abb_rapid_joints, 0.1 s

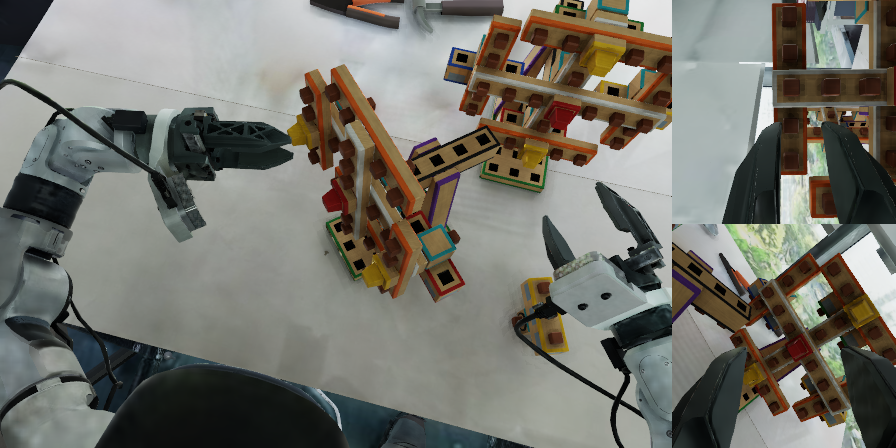R joints 7 -77 -20 -20 33 -4 18, 330 -211 255, 87 48 -11, 38 -52 76, 55. L joints -68 62 -41 35 -10 -77 -28, 314 76 282, 18 -98 0, 1 0 -100, 22. Camera 90 -33 687, 37 9 -92, 24 -97 0
T_ROB_R: MoveAbsJ [7.5,-77.2,-20.1,-19.7,32.8,-4.3,18.2], vmax, fine, tool0;
T_ROB_R: g_MoveTo 54.5;
T_ROB_L: MoveAbsJ [-68.4,62.5,-40.9,35.2,-10.1,-76.7,-27.5], vmax, fine, tool0;
T_ROB_L: g_MoveTo 22.1;

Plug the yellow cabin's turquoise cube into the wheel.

T_ROB_R: MoveAbsJ [12.4,-73.0,-22.6,-22.3,38.8,-0.4,17.4], vmax, fine, tool0;
T_ROB_R: g_MoveTo 55.8;
T_ROB_L: MoveAbsJ [-68.8,62.2,-41.3,35.8,-11.4,-77.6,-27.8], vmax, fine, tool0;
T_ROB_L: g_MoveTo 21.4;
